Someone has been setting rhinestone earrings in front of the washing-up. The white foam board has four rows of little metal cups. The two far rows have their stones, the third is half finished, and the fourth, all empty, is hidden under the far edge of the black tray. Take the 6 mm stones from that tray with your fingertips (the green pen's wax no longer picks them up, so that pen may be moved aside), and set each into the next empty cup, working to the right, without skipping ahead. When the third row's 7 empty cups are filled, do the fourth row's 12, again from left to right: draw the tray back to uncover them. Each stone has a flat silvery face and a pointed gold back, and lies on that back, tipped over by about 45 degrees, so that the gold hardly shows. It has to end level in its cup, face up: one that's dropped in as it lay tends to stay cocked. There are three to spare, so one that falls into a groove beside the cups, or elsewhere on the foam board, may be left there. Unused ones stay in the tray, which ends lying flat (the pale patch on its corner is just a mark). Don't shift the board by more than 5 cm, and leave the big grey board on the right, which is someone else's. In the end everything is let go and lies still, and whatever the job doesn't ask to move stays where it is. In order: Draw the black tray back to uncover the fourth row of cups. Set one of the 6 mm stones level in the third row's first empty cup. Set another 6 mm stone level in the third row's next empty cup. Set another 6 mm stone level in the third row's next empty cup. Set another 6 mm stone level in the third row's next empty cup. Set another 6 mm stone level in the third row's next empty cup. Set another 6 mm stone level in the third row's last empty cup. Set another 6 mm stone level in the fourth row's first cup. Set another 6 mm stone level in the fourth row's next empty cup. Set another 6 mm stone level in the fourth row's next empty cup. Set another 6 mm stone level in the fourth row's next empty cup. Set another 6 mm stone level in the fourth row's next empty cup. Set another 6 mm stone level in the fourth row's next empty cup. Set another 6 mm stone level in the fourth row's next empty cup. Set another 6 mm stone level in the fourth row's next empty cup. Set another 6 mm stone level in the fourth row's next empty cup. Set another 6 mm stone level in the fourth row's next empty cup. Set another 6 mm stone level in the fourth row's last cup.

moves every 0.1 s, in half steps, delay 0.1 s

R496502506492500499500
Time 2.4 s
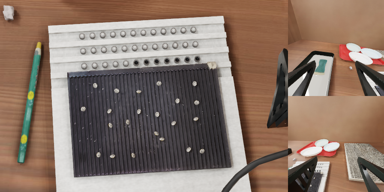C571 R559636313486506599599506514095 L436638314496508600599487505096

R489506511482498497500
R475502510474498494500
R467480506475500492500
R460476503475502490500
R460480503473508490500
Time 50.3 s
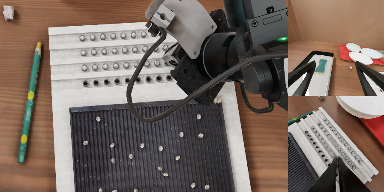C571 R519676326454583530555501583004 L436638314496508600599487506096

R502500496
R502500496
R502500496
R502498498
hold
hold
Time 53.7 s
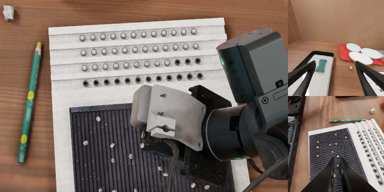C571 R511671295435576507513502599014 L436638314496508600599487506096

R484508479500486504500
R485508483500488504500
R489508485498490502500
R493508487496494500500
R493508489
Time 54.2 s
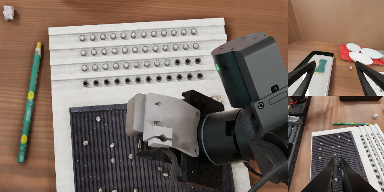C571 R509670293433574505508501600014 L436638314496508600599487506096

R495508490
R495508492
R496506494
R496504496
hold
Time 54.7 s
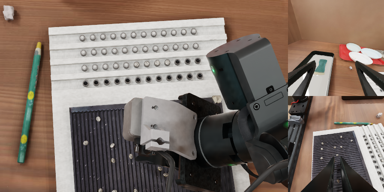C571 R508671292434575503506502600014 L436638314496508600599487506096

hold
hold
hold
R496506502
R492512501
R490514499
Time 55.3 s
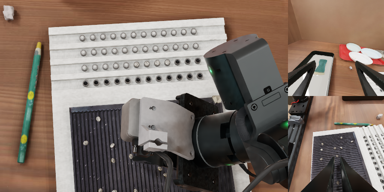C571 R507672292433574503505501600014 L436638314496508600599487506096

R490516499
R492514501
R494516504498506498500
R496514504498506498500
R502510502498506496500
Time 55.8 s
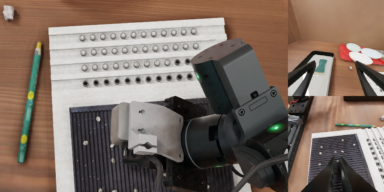C571 R504674292432573502504501600014 L436638314496508600599487506096

R504506502498506496500
R506504506500506496500
R506502506500506496500
R506502506500506496500
R504502506
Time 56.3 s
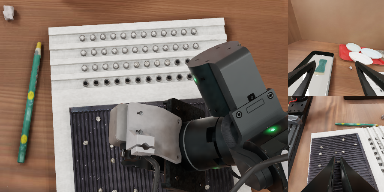C571 R504675291432574501505502600014 L436638314496508600599487506096

R504502506
R504502504
R504502504
R502500504
R502500504
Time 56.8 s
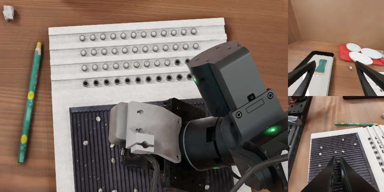C571 R504675291432574502506503600014 L436638314496508600599487506096

R502500504
R502500504
hold
R502500502502500500491
R502500502500500500491
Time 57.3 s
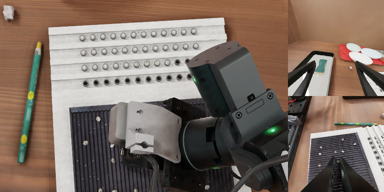C571 R504675291433574502506503600011 L436638314496508600599487506096

hold
hold
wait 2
R500488502501494492500
R502476504499492484500
R508464531504486474500
